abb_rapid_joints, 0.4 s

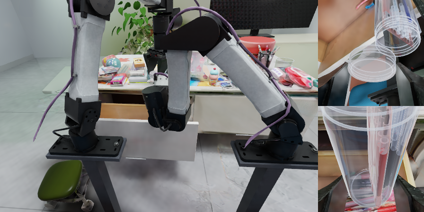R joints 71 138 46 80 75 10, 278 51 457, 100 -7 -5, -7 -100 1, 51. L joints -33 112 97 -75 -1 12, 289 83 583, 2 0 -100, -71 -71 -1, 54. Camera -320 11 819, 84 9 -54, 8 -100 -4
T_ROB_R: MoveAbsJ [71.1,137.8,46.3,80.2,74.9,10.1], vmax, fine, tool0;
T_ROB_R: g_MoveTo 50.7;
T_ROB_L: MoveAbsJ [-33.1,111.7,97.1,-74.6,-0.6,11.8], vmax, fine, tool0;
T_ROB_L: g_MoveTo 54.4;

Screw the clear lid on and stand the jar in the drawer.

T_ROB_R: g_MoveTo 36.4;
T_ROB_L: MoveAbsJ [-35.2,113.9,100.6,-76.6,0.1,2.0], vmax, fine, tool0;
T_ROB_L: g_MoveTo 41.7;
